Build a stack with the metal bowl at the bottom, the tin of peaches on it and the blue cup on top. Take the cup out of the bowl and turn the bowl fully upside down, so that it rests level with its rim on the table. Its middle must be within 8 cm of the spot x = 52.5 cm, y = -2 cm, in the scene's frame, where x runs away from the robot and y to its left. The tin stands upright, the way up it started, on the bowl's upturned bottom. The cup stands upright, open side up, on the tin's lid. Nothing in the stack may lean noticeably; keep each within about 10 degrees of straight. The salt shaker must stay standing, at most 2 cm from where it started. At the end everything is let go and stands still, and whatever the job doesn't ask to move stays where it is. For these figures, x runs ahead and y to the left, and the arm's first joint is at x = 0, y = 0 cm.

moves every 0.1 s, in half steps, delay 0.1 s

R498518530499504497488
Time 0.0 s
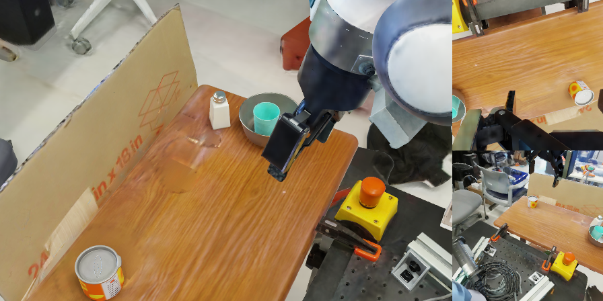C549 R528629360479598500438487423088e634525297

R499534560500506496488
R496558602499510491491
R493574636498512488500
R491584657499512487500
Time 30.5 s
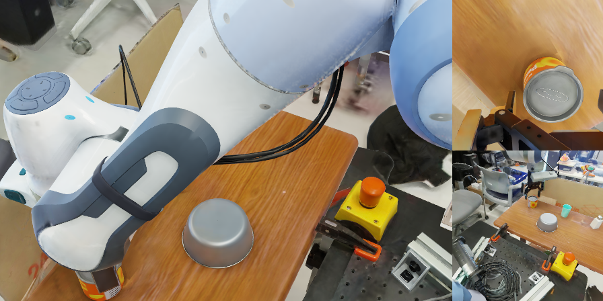C549 R460689358502600499546498411088e548551328

R490540504
R490526502
R490516502
R490506504500500504460
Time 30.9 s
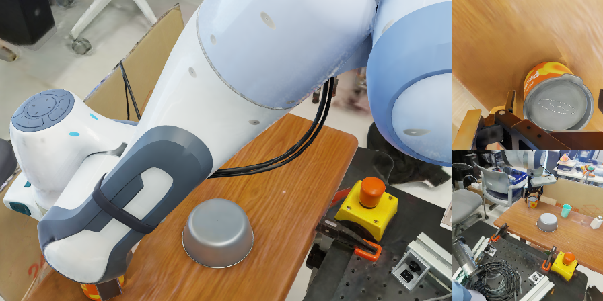C549 R460694357502600499546498411088e546554329

R490502504500500504460
R490500502502500505460
R492502503503500503460
R495502502501500503460
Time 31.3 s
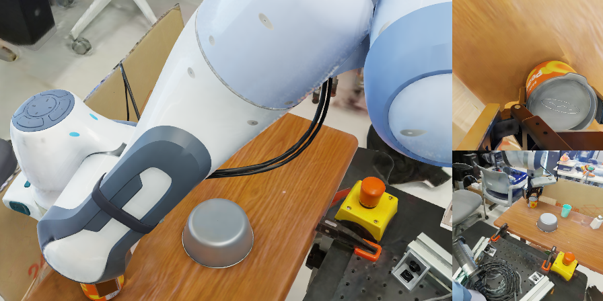C549 R459694358501600499545499411066e546554329

R497504501501500503460
R500504500502500501460
R500504500
R503504499
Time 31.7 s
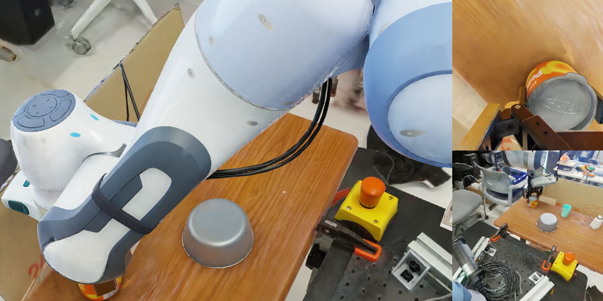C549 R458693358500600500545500411066e546554329

R503504499
R503504499
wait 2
R503502499
hold
R515472506
R528440512
R566408530
R602376547
R639366561
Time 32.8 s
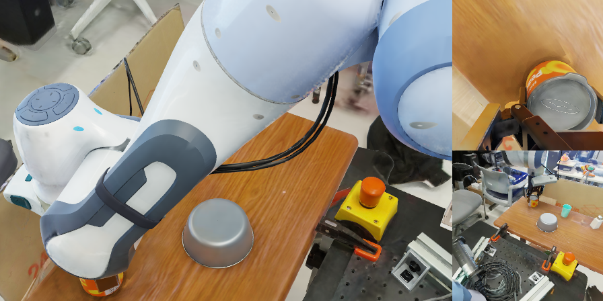C549 R462688361499600500545501411066e551550329

R666370565
R685400565
R694430560
R686468554
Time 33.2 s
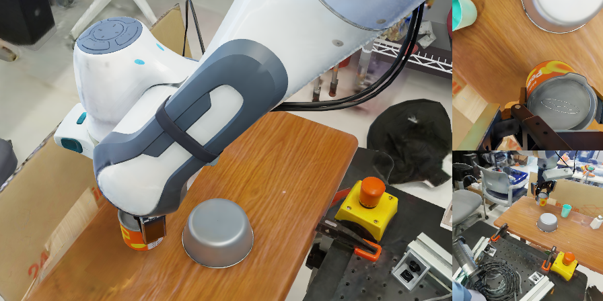C549 R483675373500600500545500410066e564538330

R670494550
R618514528
R570524510
R530512495
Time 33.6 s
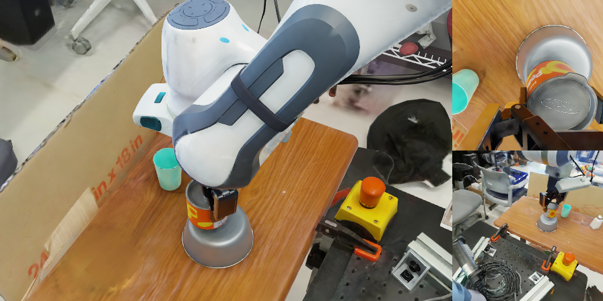C549 R503679380501600501545500411066e572533332

R509500493
R502490496
R501486498
R501486498
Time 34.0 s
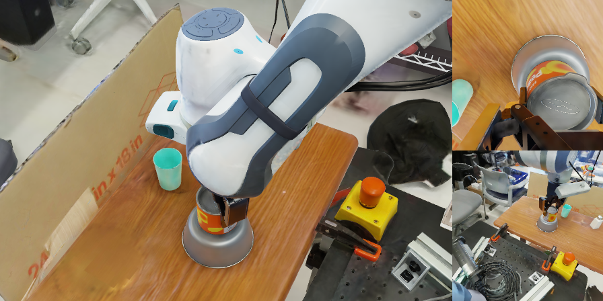C549 R504681379501600501545500411066e572533332

R501486498
R501486498
R501486498
R502488496
R503492497
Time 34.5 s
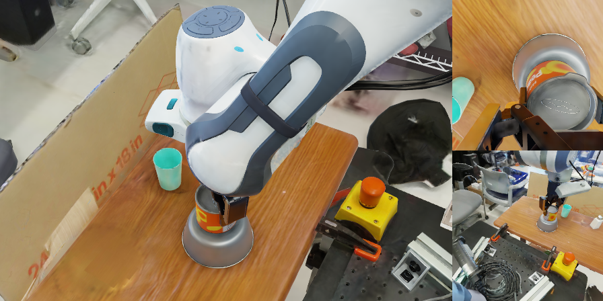C549 R503679380500600501546501411066e572533332

R506496496
R506498496
R506500496
R503500497
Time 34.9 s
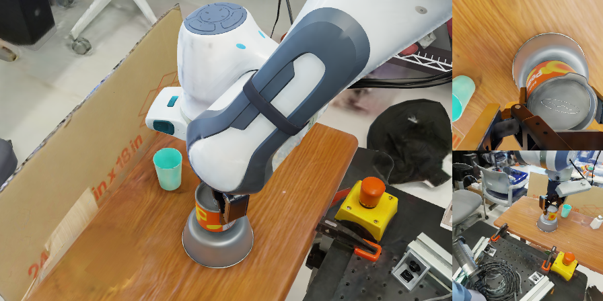C549 R504679379500600501546501411066e573532332

hold
hold
hold
hold
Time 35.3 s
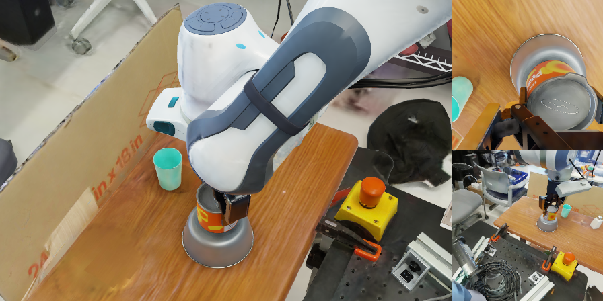C549 R504679379500600500546500411066e573532332

R497512501
R496522500
R496522500
R495522502
R494518504500502500523
R493516506501502503523
R493514506501502503523
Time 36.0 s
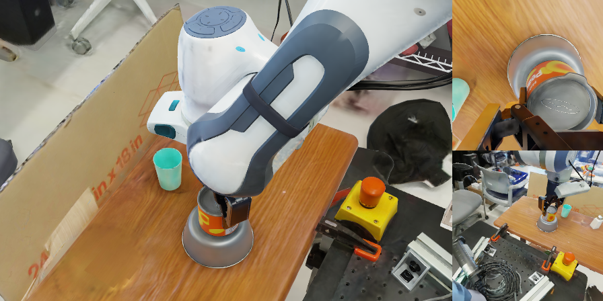C549 R505680378501600499545499411073e573532332

R493514506501500503515
R493478506502500501506
R493444506
R493390506
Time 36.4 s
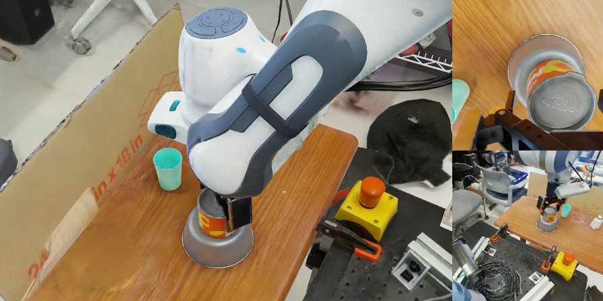C549 R504680379500600499545499411088e573532332

R497346503
R491322516501512498488
R487314531503524499488
R470352561503544497491
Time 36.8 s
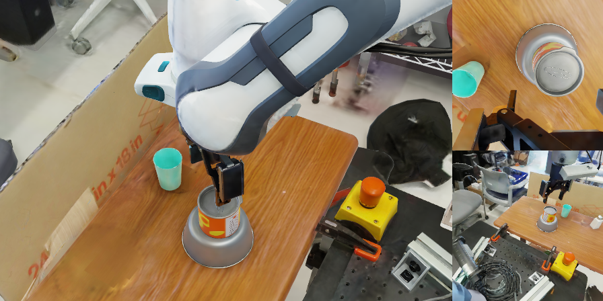C549 R500658380498600498542499409076e581527327

R454392585502560494500
R440460603501572492500
R429516613501578492500
R425578612499576491500
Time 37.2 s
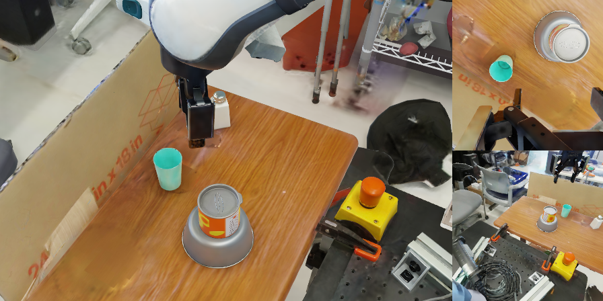C549 R493644392496600500513500401076e581528328

R424620605499572491500
R438650580499554491500
R449662559500538494500
R467640538502522496500
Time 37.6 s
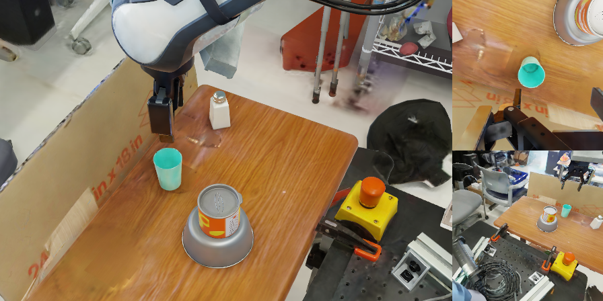C549 R485663403499600499485498401076e568538337

R477610525503514497500
R483560519503510499500
R486522514504508500500
R486500512504508502500
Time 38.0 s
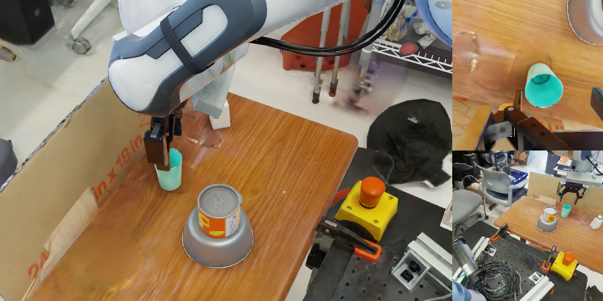C549 R484677405500600499482499402076e560546342

R488492508502506501500
R491494507503506499500
R493496506503506499500
R497498503
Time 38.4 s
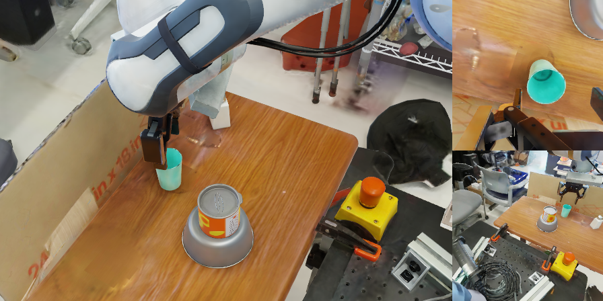C549 R482677406499600499481499402076e559546342

hold
hold
hold
hold
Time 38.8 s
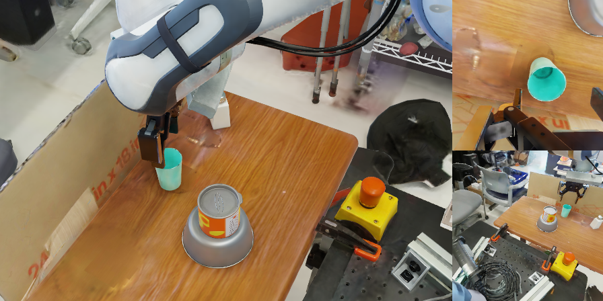C549 R482676406499600499479499402076e559546342

hold
R503500503
R500522511
R498544516
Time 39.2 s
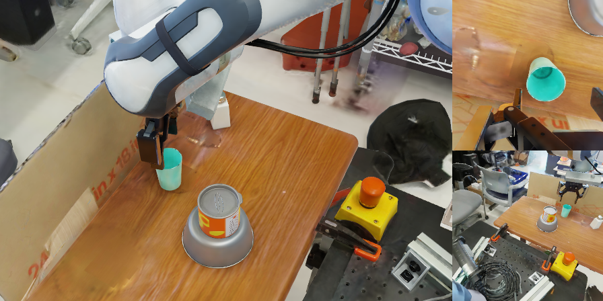C549 R482677406500600500479500402076e558547343

R496560516
R495566513
R494560510
R494550508
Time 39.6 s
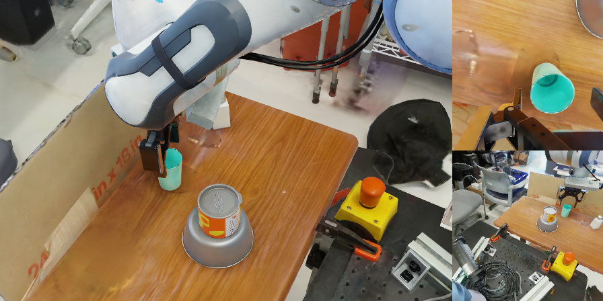C549 R482686407502600500479500402076e556551344

R493530506
R493514506
R493504506500500504460
R494498504500500504460
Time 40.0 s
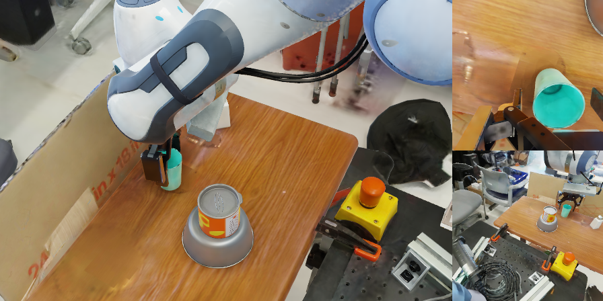C549 R482689407502600500479501402073e554554345

R495498502498500504460
R498500499498500504460
R499500497498500504460
R500500496498500504460
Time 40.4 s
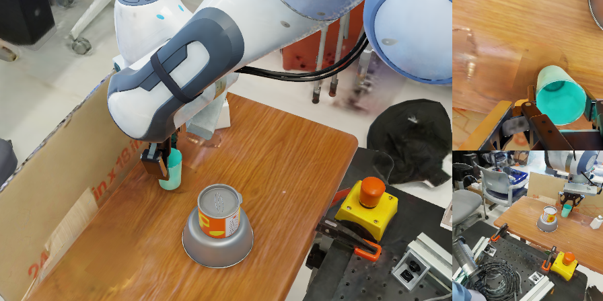C549 R482689408501600501479501402049e554554346

R500472494497500501460
R500442494497498501460
R503396493
R509358489
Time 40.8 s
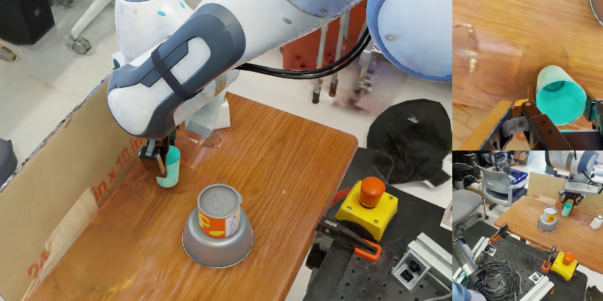C549 R480685409499600501478501402049e556551345

R529340467
R550338449
R581368417498500495490
R602396391500500494490
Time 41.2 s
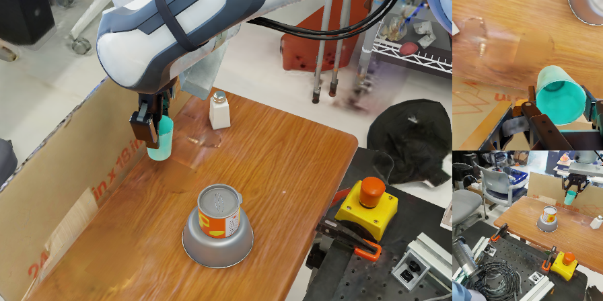C549 R481663406497600500479499402049e564541339

R620434370501502492490
R630456360501504492490
R624484370502504494490
R613504387503504497490
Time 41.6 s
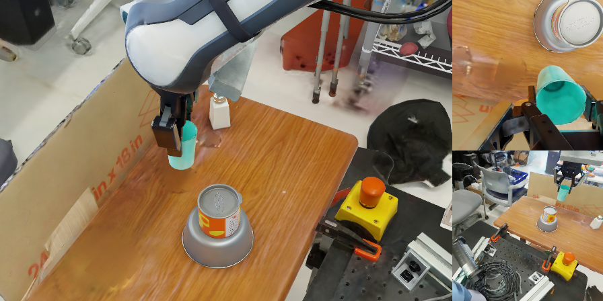C549 R492656391499600498479498402049e575531331

R584520425
R558530455
R535522480
R521510491
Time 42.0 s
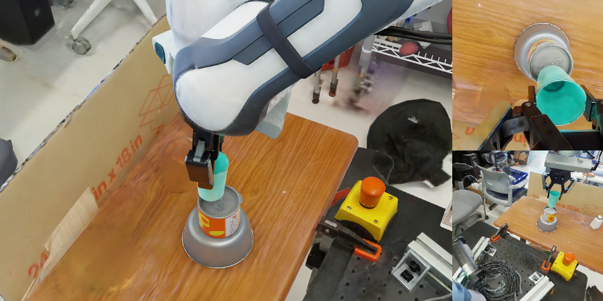C549 R502660379499600498478498402049e583526326

R512500496
R510496498
R510496498
R510496498
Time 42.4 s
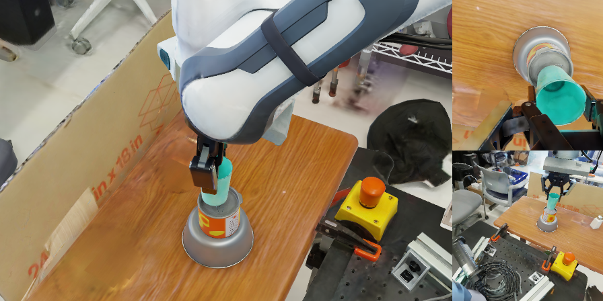C549 R503661379499600499478499402049e583526326

R510496498
R508494497
R507494499
R504496500
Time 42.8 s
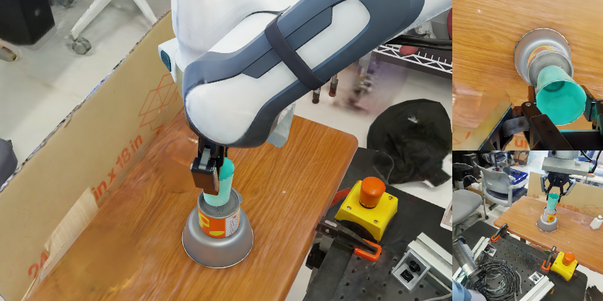C549 R504660379500600500477500403049e583526325

hold
hold
hold
hold
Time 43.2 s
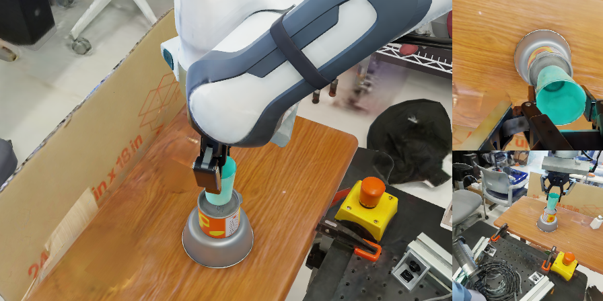C549 R504660379500600500477500403049e584526325

hold
R499512502
R499524502
R499524502
R499520502
R497514503500500500527
R495510502500500500527
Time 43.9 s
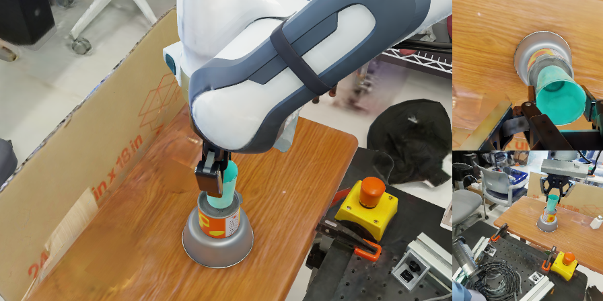C549 R505662378500600500477500403049e584526325

R495508502500500500527
R495508502498500499520
R497480503498500499510
R495452502
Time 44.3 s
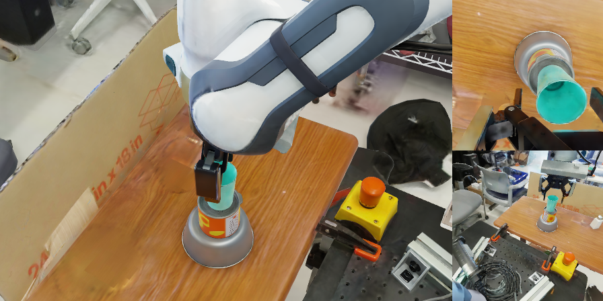C549 R505662378500600500477500403076e584526325

R495420502
R500394500
R505396498
R508410497
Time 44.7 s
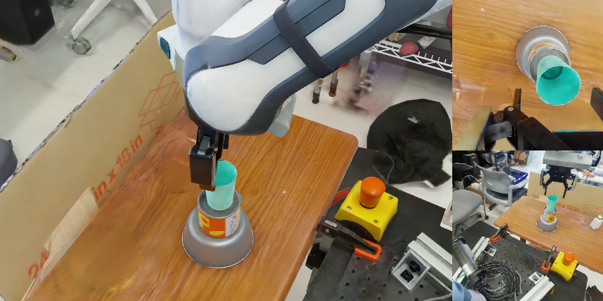C549 R503652379499600500477500403076e587524323

R510442496
R510468496
R510486498
R510492498
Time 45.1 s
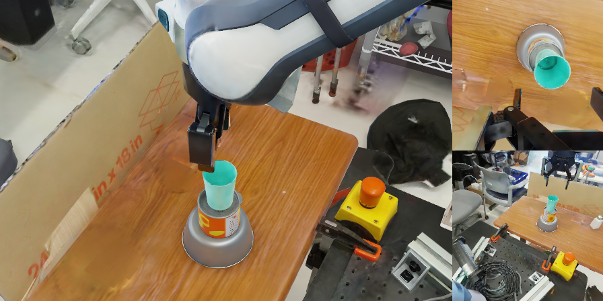C549 R503646379499600500477500403076e592523321

R507492499
R502492501
R502492501
R500494500
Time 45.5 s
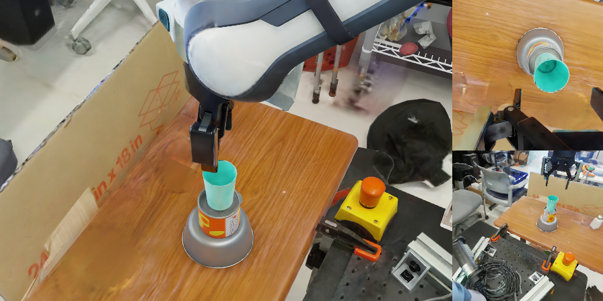C549 R504645379500600500477500403076e592523321

hold
hold
hold
hold
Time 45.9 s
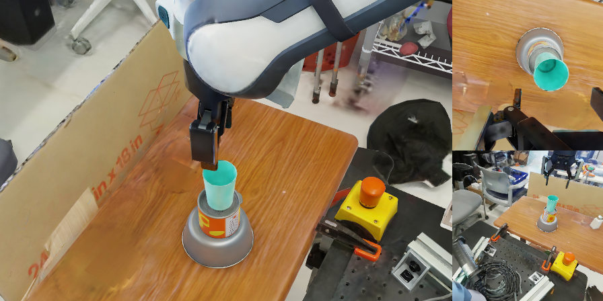C549 R504644379500600500477500403076e592523321

hold
hold
hold
hold
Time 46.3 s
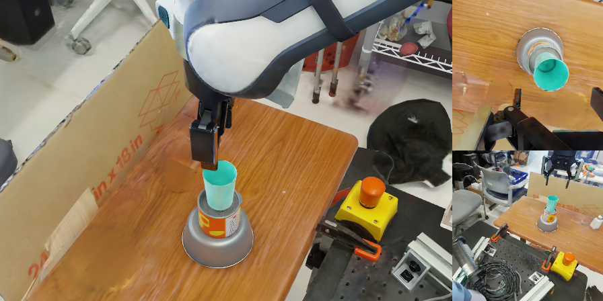C549 R504644379500600500477500403076e592523321

hold
hold
hold
hold
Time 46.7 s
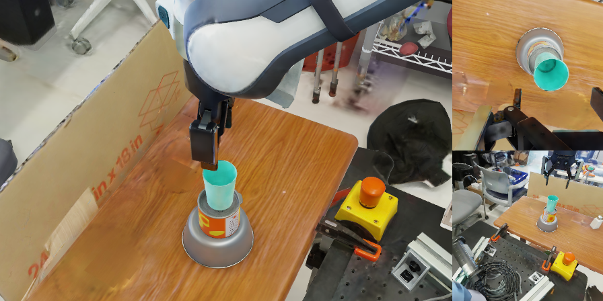C549 R504644379500600500477500403076e592523321

hold
hold
hold
hold
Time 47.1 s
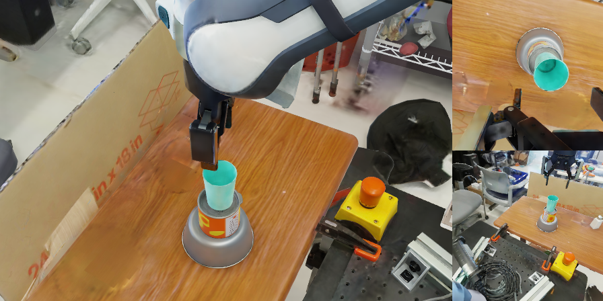C549 R504644379500600500477500403076e592523321

done
